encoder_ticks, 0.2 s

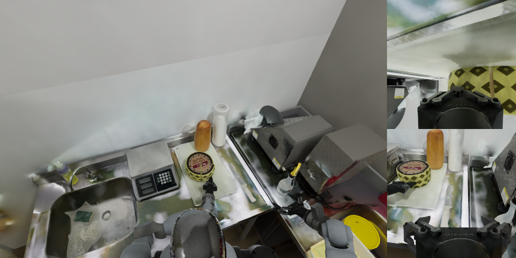R joints -142 48 111 122 54 -31 -48, 304 -456 233, 76 31 -57, 39 -92 2, 102. L joints 37 -78 45 -93 131 -8 66, 551 -122 57, 93 -19 -31, 19 98 -1, 0. Camera -118 6 1243, 69 -2 -72, -5 -100 -2
427,2589,3312,3440,2668,1695,1499,102,2466,1156,2557,987,3539,1953,2800,0

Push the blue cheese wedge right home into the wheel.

427,2589,3312,3440,2668,1695,1499,102,2464,1162,2552,988,3538,1955,2799,0
